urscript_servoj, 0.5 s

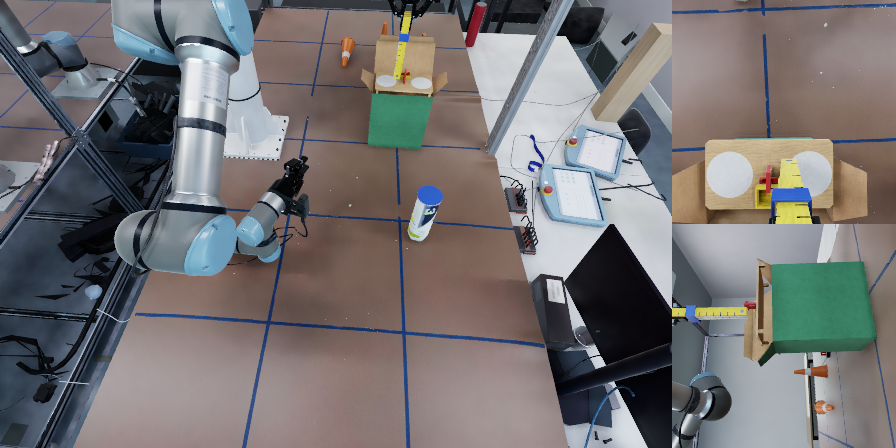R joints 9 -101 88 56 72 95, 265 -352 209, 39 92 0, 0 0 -100, 35. L joints -53 -173 -82 -47 -125 45, 558 -16 482, -1 0 -100, -100 5 1, 23. Camera 421 -1128 995, -4 57 -82, 100 7 0
servoj([0.1492, -1.7639, 1.5299, 0.9695, 1.2648, 1.6665]) # right
rq_move(154) # right
servoj([-0.9316, -3.0128, -1.4365, -0.8120, -2.1840, 0.7914]) # left
rq_move(188) # left

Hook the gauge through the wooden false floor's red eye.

servoj([0.1482, -1.7642, 1.5294, 0.9695, 1.2643, 1.6662]) # right
servoj([-0.9687, -2.9520, -1.5130, -0.7740, -2.2030, 0.8303]) # left
rq_move(254) # left
